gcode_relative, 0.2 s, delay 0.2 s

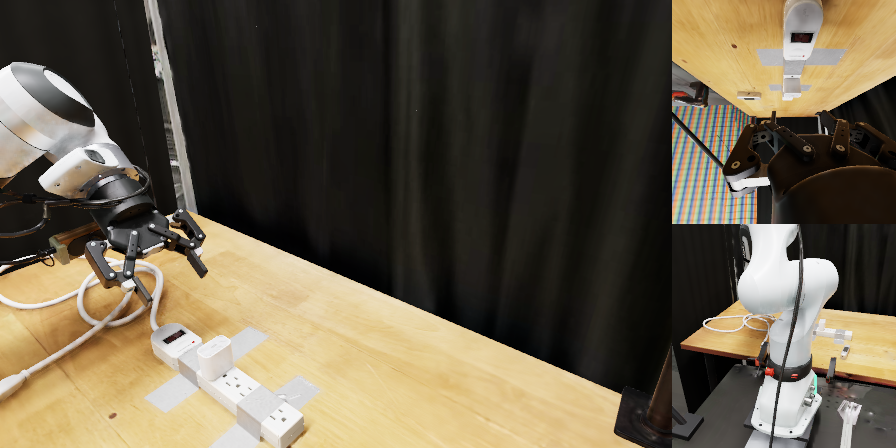R 515 49 138, 0 -77 -63, 100 -1 1, 80. Camera 276 -413 456, 70 56 -43, 62 -79 -1

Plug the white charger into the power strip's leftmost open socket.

G4 P0
